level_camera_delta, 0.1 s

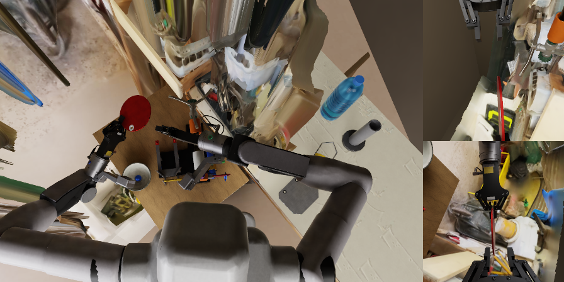R -131 948 327, -85 37 37, -40 -91 -2, 25. L -269 1017 388, 50 -31 81, 41 91 10, 3. Camera 1223, 1 95 30, 100 -1 0

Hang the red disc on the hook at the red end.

R485516504510503500499 L501501500500500500497
